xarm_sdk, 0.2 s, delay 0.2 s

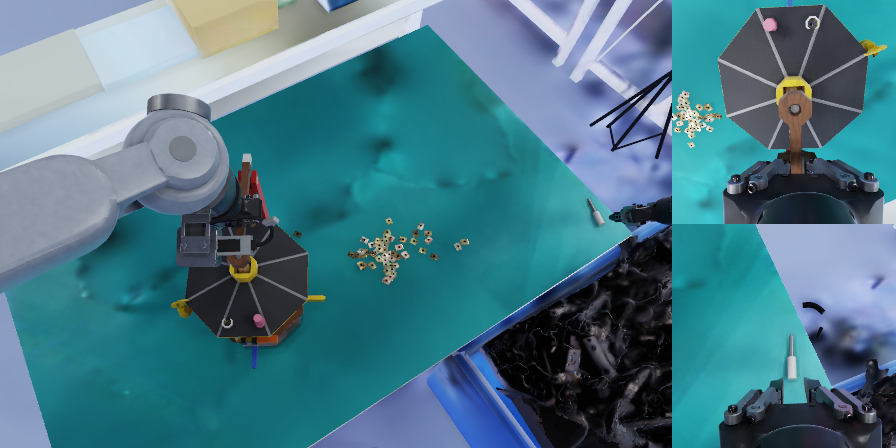R 539 -605 63, 40 2 -92, 5 -100 0, 23. L 508 116 258, 27 -4 -96, 11 99 -1, 12. Camera 167 11 906, 45 -5 -89, -12 -99 0
right.set_servo_cartesian([539.2, -604.6, 62.9, -179.8, -23.6, 2.9])
right.set_gripper_position(217)
left.set_servo_cartesian([507.8, 116.1, 258.3, -179.6, 15.6, 173.7])
left.set_gripper_position(110)

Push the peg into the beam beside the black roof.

right.set_servo_cartesian([539.4, -604.6, 63.0, -179.8, -23.7, 2.9])
right.set_gripper_position(223)
left.set_servo_cartesian([510.3, 116.4, 250.2, -179.8, 13.3, 174.2])
left.set_gripper_position(0)
